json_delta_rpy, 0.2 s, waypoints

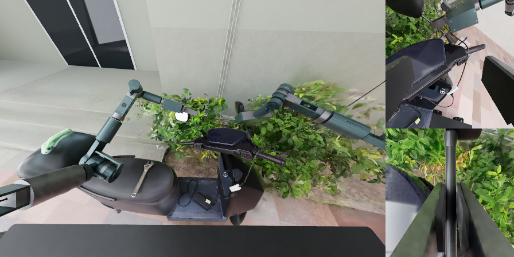R 662 -306 1140, 57 0 -82, 11 -99 8, 8. L 615 -7 1243, -8 -94 -34, -85 -12 51, 62. Base. Camera 108 -1 1624, 72 0 -70, 1 -100 1

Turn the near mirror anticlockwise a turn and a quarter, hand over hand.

{"right": {"position": {"x": -3.3, "y": 13.4, "z": -1.8}, "rotation": {"roll": 1.9, "pitch": 1.1, "yaw": 10.4}, "grip": 0.00}, "left": {"position": {"x": -0.1, "y": 0.0, "z": -0.3}, "grip": 0.78}}
